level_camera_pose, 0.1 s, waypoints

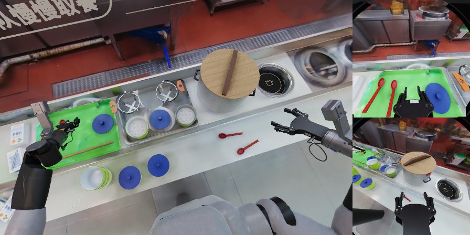R 391 581 208, -52 57 63, 76 -3 65, 70. L -500 757 254, -19 71 68, 96 1 26, 36. Camera 845, 0 94 34, 100 0 0
R598645302448557563576497565070 L375689314481571568596501526036

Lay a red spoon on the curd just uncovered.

L351688302479571567596501528035
